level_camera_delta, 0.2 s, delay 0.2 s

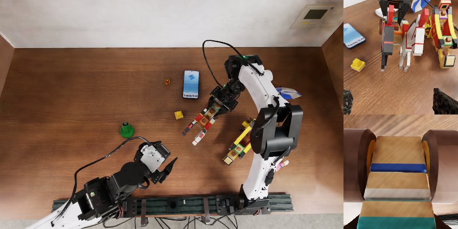R 173 750 335, -39 88 -27, 74 13 -66, 31. L -9 655 149, 66 41 63, 69 0 -72, 74. Camera 860, 1 92 39, 100 -1 0

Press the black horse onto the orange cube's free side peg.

R527532496488512489469 L504501499501503500500
